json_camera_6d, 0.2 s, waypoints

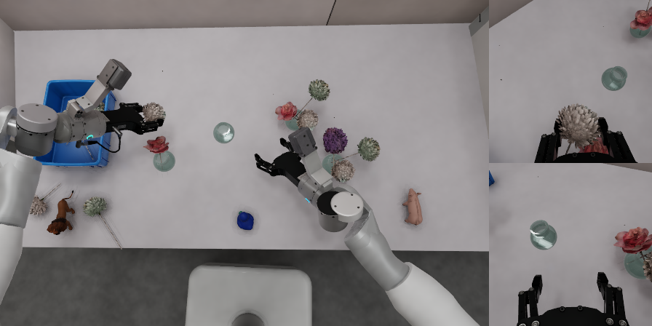R 67 -31 831, -52 -52 67, 83 -51 25, 72. L -223 -114 799, 57 -21 79, 69 65 -33, 46. Camera 895, 0 -25 -97
{"right": {"position": [0.067, -0.031, 0.831], "rotation": [-0.210, -0.687, -0.695, 0.826, -0.505, 0.250], "gripper": 0.072}, "left": {"position": [-0.223, -0.114, 0.799], "rotation": [0.441, -0.733, -0.518, 0.689, 0.646, -0.327], "gripper": 0.046}}

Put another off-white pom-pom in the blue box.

{"right": {"position": [0.089, -0.024, 0.811], "rotation": [-0.186, -0.742, -0.644, 0.864, -0.436, 0.253], "gripper": 0.072}, "left": {"position": [-0.246, -0.109, 0.801], "rotation": [0.448, -0.749, -0.488, 0.713, 0.629, -0.311], "gripper": 0.018}}
